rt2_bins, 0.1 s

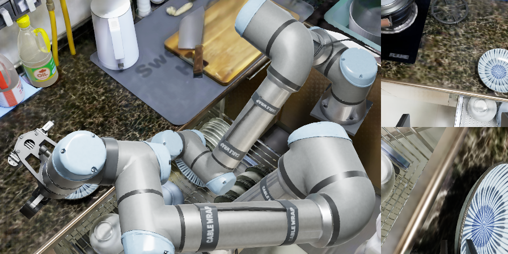R 489 253 33, 62 31 -72, 65 32 69, 21. L 375 483 420, 49 1 -87, 1 -100 -1, 88. Camera -149 730 1337, 32 -49 -81, -83 -55 0

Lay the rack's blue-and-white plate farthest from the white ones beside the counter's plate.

0 124 127 131 123 131 130 193 128 128 128 128 128 128 0
